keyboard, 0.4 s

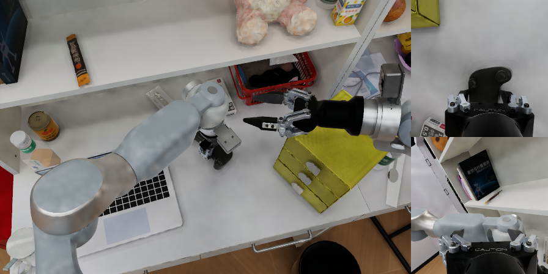R 84 517 329, -96 20 21, 28 45 85, 88. L 39 896 417, 12 99 10, -79 15 -60, 64. Camera 922, 0 89 46, 100 0 0

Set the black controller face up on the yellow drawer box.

R> z3 L> d2 r41 s7 x41
